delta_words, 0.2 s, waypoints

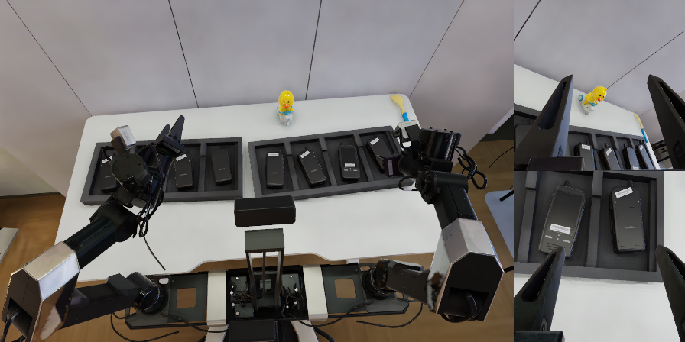R 342 702 455, -7 66 74, 98 -11 18, 73. L -205 566 454, 19 0 98, 70 -70 -14, 61. Camera 890, -2 86 50, 100 2 0

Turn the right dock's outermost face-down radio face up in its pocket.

R right 5 down 7 away 15 tipnear 3 ccw 1 close 1 L right 23 away 14 tipnear 1 cw 1 tipright 2 close 1
